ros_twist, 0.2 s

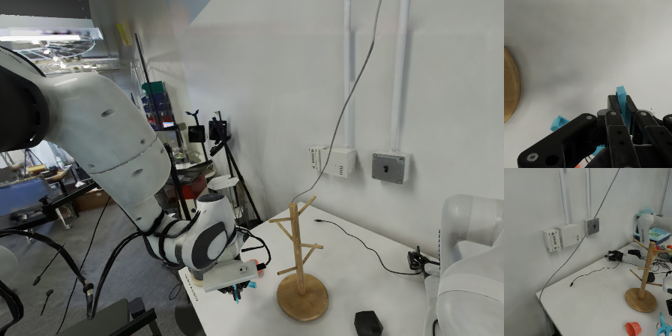R 460 37 81, 2 1 -100, -91 40 -1, 9. Camera 317 -420 641, 48 81 -32, 82 -55 -15

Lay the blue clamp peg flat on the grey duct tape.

twist: {linear: {x: -0.024, y: 0.092, z: 0.028}, angular: {x: 0.00, y: 0.00, z: 0.00}}
gripper: {position: 0.000}
